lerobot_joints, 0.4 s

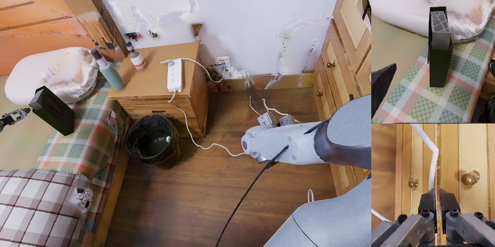R joints 74 42 -147 112 138 -19 65, 411 -577 427, 20 -75 -63, -15 -66 74, 5. L joints -84 -20 102 -96 -128 36 -40, 645 463 727, 83 17 -53, 20 -98 0, 101. Camera 75 -248 1186, 58 14 -81, -13 -96 -26
{"right_j1.pos": 74.5, "right_j2.pos": 42.5, "right_j3.pos": -146.7, "right_j4.pos": 111.7, "right_j5.pos": 138.1, "right_j6.pos": -19.1, "right_j7.pos": 65.3, "right_grip.pos": 5, "left_j1.pos": -83.9, "left_j2.pos": -20.1, "left_j3.pos": 102.2, "left_j4.pos": -95.5, "left_j5.pos": -128.1, "left_j6.pos": 35.9, "left_j7.pos": -40.4, "left_grip.pos": 100}

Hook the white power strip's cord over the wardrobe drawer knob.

{"right_j1.pos": 74.0, "right_j2.pos": 42.8, "right_j3.pos": -143.8, "right_j4.pos": 110.5, "right_j5.pos": 147.4, "right_j6.pos": -8.1, "right_j7.pos": 76.9, "right_grip.pos": 0, "left_j1.pos": -83.9, "left_j2.pos": -20.1, "left_j3.pos": 102.2, "left_j4.pos": -95.5, "left_j5.pos": -128.1, "left_j6.pos": 35.9, "left_j7.pos": -40.4, "left_grip.pos": 100}
